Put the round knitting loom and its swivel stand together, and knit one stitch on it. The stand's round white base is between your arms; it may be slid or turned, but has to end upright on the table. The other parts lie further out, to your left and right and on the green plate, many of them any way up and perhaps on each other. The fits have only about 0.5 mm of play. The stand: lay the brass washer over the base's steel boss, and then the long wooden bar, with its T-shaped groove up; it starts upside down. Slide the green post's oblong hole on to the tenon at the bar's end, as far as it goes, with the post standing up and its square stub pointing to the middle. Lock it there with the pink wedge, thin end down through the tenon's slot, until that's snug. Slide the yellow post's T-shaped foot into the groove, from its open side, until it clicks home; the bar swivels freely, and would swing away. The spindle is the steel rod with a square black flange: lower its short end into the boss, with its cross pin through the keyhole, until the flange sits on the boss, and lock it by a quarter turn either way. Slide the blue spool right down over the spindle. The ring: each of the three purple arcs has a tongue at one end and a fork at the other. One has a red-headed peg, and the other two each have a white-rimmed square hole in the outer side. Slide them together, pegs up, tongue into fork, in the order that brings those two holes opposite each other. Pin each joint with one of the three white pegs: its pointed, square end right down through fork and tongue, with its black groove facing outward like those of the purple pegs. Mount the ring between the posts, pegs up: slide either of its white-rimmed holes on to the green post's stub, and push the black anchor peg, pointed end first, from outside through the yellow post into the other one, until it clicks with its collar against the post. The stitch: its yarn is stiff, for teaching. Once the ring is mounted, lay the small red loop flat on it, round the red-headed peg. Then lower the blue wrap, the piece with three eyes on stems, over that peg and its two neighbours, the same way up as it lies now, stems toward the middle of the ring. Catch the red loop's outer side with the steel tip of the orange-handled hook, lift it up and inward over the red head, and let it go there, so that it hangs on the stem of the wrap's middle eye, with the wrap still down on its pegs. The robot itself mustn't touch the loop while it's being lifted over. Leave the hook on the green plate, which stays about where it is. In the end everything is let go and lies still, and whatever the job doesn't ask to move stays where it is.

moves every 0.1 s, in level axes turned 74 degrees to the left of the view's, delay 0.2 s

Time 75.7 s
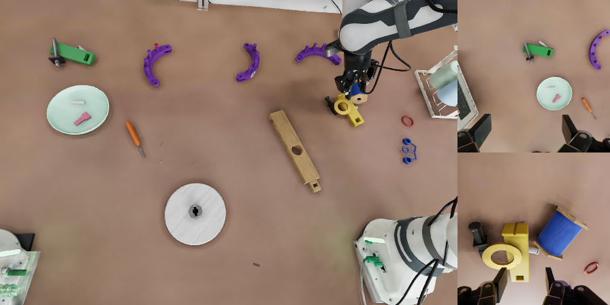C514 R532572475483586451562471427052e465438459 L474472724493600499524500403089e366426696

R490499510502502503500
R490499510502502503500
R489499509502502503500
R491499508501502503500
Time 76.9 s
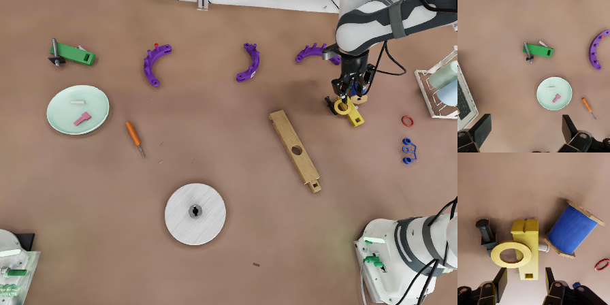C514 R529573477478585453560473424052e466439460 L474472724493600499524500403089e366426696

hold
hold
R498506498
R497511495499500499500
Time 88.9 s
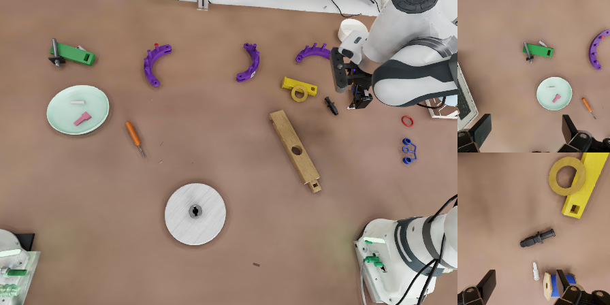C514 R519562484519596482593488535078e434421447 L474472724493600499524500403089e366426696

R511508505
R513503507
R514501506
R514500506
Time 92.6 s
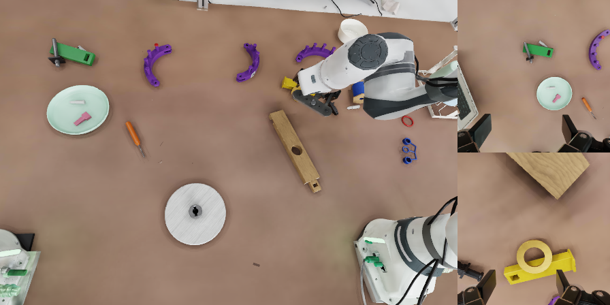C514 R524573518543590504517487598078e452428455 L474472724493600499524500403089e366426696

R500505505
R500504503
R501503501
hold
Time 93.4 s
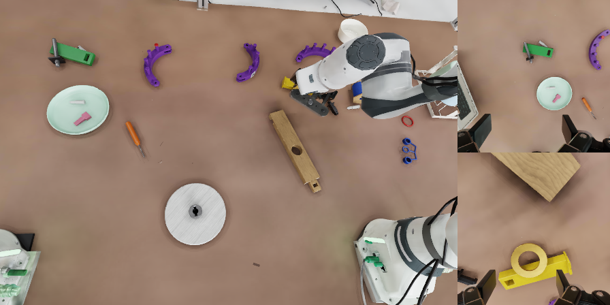C514 R524574520542590506519485597078e454430456 L474472724493600499524500403089e366426696

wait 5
R504507500500499502500
R508514501501499504500
R509516502501498504500
R510520502501498504500
R510522503500498503500
R509521504500498503500
R507519504
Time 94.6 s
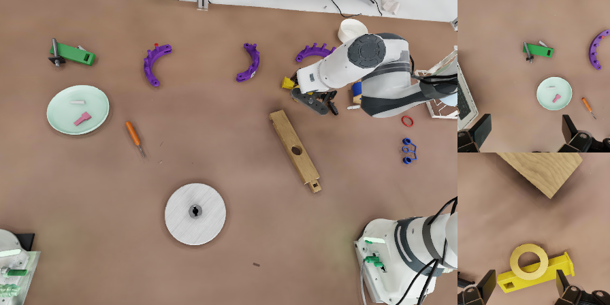C514 R525577520540591507519484597078e457431456 L474472724493600499524500403089e366426696

R506517504
R506515504
R505512503
R505512504
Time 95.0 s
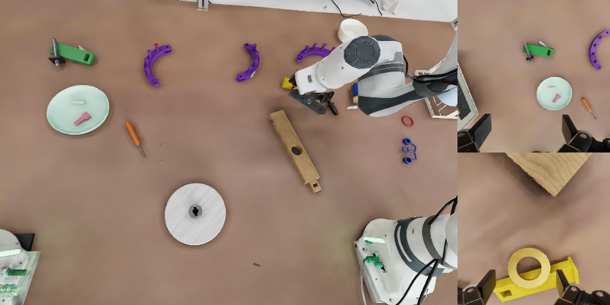C514 R527581520539592508518484597078e461434457 L474472724493600499524500403089e366426696

R505512504
R503510503
R502508503
R501506503
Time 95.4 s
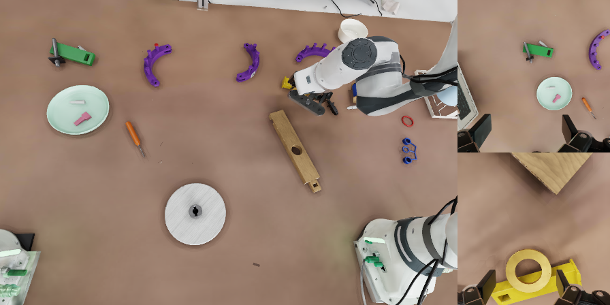C514 R528584520539592508518484597078e463436458 L474472724493600499524500403089e366426696

R501505503
R501504503
R501504503
R501504502
R500503502
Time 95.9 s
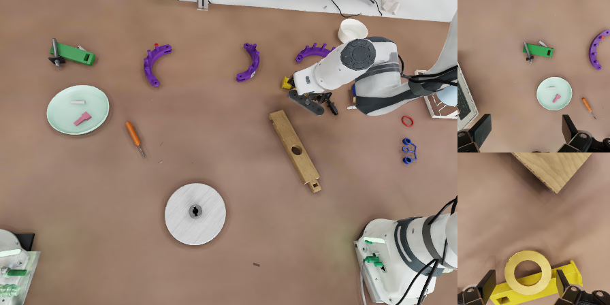C514 R529584520538592508518484597078e464437458 L474472724493600499524500403089e366426696

R500502501
hold
hold
hold
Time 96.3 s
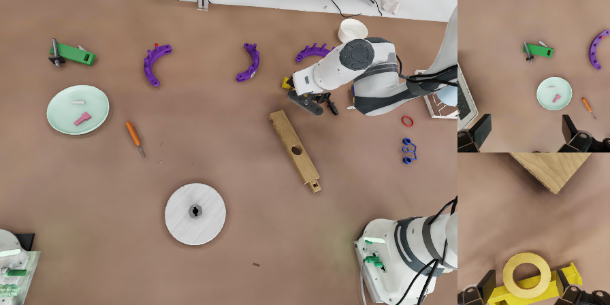C514 R529586521538592508518484597078e465437459 L474472724493600499524500403089e366426696

hold
R500499500500499500460
R500499500500499500460
R500499499500500500460
R500499499500500499460
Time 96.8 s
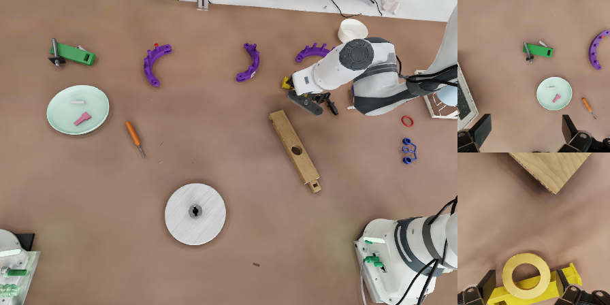C514 R529586521538592508518484597070e465437459 L474472724493600499524500403089e366426696

R500499499500500499460
R500499499500500500460
hold
hold
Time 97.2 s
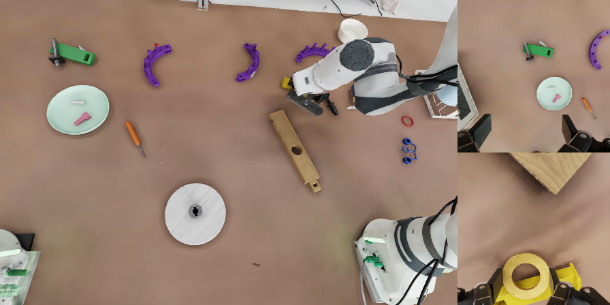C514 R529586521538592509517484597062e465437459 L474472724493600499524500403089e366426696

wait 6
R499484499
R498469500
R476457507499508501490
R452450512499516502490
R427453516497524503490
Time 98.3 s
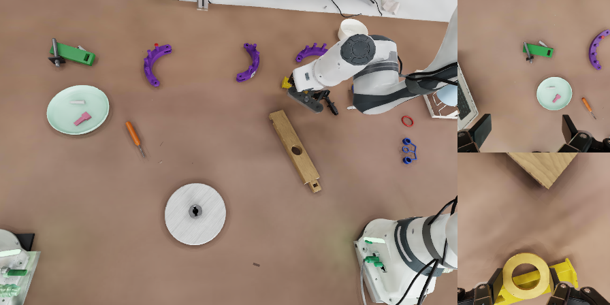C514 R530582523537593509520483597062e463436459 L474472724493600499524500403089e366426696

R413457516496529504490
R407465516496534505490
R408472516497538505490
R411480517499540505490
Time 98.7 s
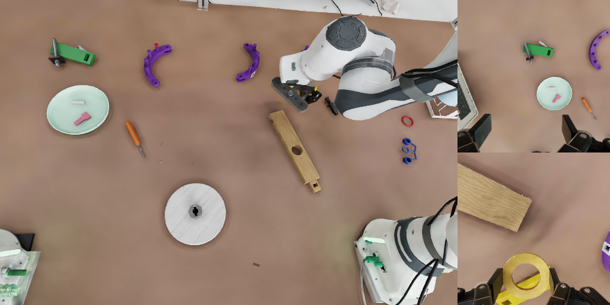C514 R511570532532595501544484589062e449428459 L474472724493600499524500403089e366426696

R413485519500541506490
R415490522502542506490
R417492526502542506490
R417494529503543505490
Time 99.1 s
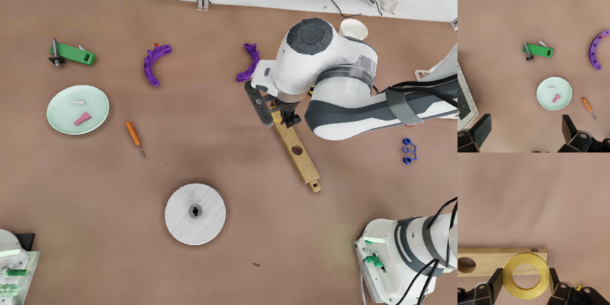C514 R482565539522597490576489564062e437425461 L474472724493600499524500403089e366426696

R416497531503543505490
R414501533504543505490
R413505534505543505490
R412509535505542505490
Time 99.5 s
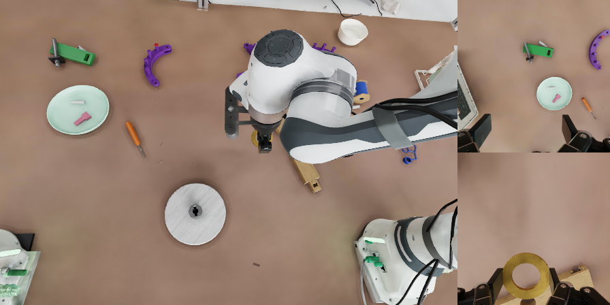C514 R456563548512599489597491524062e432424463 L474472724493600499524500403089e366426696

R412512536505542505490
R412514538506541504490
R411516538507540504490
R417517536506536503490
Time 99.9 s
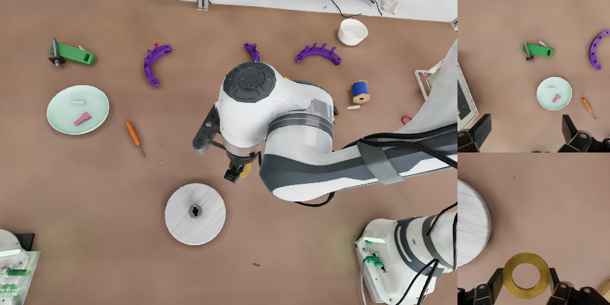C514 R430564557505600492598494480062e430426468 L474472724493600499524500403089e366426696

R425518534505533502490
R442517530504526500490
R455516527503520499490
R475512520502512499490
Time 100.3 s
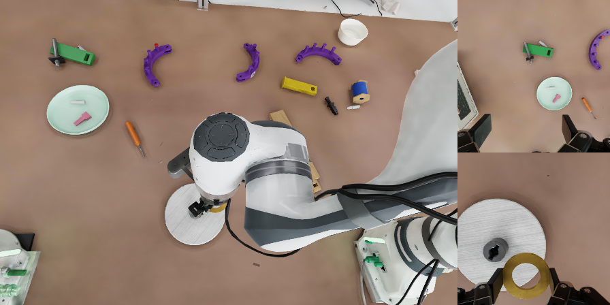C514 R404568566500600498584499445062e428429476 L474472724493600499524500403089e366426696

R489509514501506499490
R498505510501503499490
R502504508
R501503507
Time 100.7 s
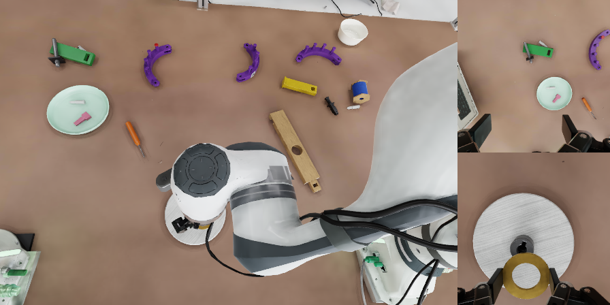C514 R395571570499600500576500435062e427432481 L474472724493600499524500403089e366426696

R499503506
R498502505
R497502503
R497501502
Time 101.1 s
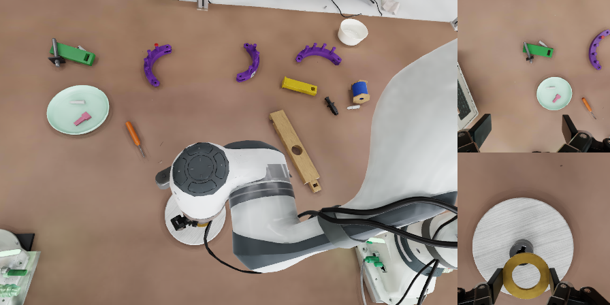C514 R396571571501600501575500434062e427433482 L474472724493600499524500403089e366426696

R498500501
hold
hold
hold
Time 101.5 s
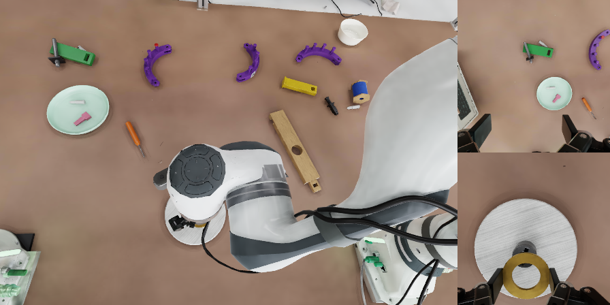C514 R396572572501600501575500434062e428434483 L474472724493600499524500403089e366426696

R501499498
R501499498
R502499498
R502500498
R502500498
R502500498
R504500502
R505501504
R506501507
R507502509
R507503510
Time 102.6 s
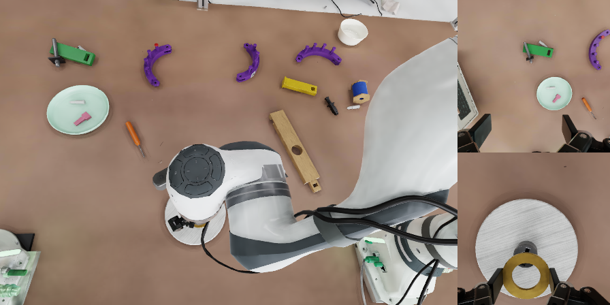C514 R396572572501600501575500434062e428434483 L474472724493600499524500403088e366426696

R507504511500500500490
R506505510
R504504508
R502504505
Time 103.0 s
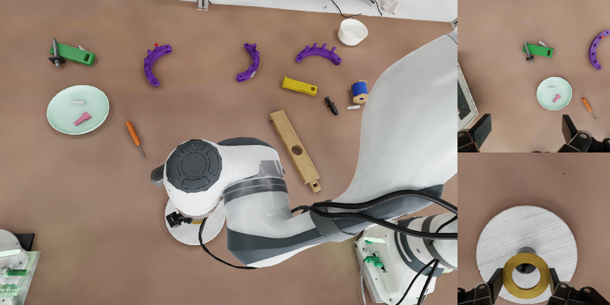C514 R397572575501600502575500434062e428434483 L474472724493600499524500403088e366426696

R501503504
R501502503
R501502503
R501502503
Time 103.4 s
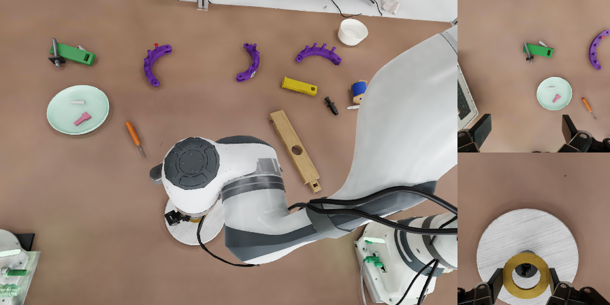C514 R398572575501600502575501434062e429435484 L474472724493600499524500403088e366426696

R501502502
hold
hold
hold
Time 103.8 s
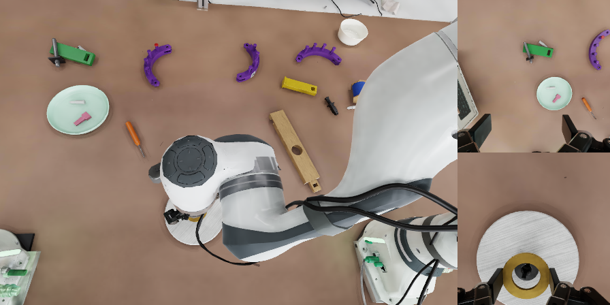C514 R398573576501600501575500433062e429435485 L474472724493600499524500403088e366426696

hold
hold
hold
hold
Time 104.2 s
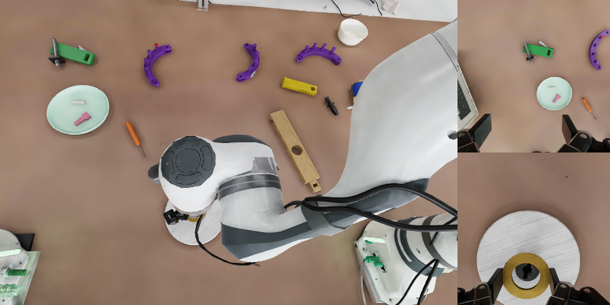C514 R398573576501600501575500434062e429436485 L474472724493600499524500403088e366426696

hold
hold
hold
hold
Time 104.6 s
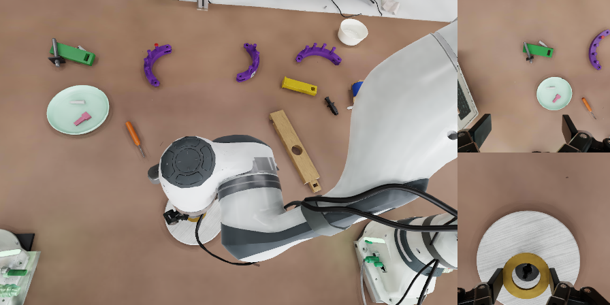C514 R398573576501600501575500434062e429436485 L474472724493600499524500403088e366426696

R500500499
R501501499
R501502499
R501503499
R500504499
R499504499
R499505499
R499506499
R499507499
R499507499
